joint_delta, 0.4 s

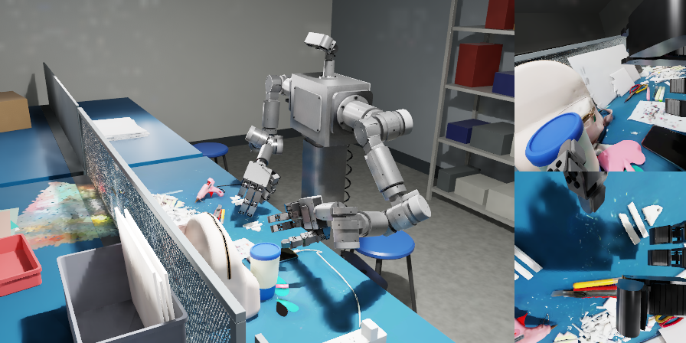R joints -84 95 -165 106 157 49 4, 312 17 75, 6 -23 -97, -88 -47 6, 74, tips -59 -52 145, -82 -138 145, -57 -155 143, -5 -90 65. L joints -83 -47 -129 90 -112 -124 -11, 374 426 168, 94 2 -34, 2 -100 1, 129, tips -62 47 147, -95 192 126, -74 218 119, -11 105 32. Camera 904 1675 855, -32 -88 -34, -94 34 0

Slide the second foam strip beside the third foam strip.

R489496506476489468508501t500500500m500501500r500500500 Lm500500500
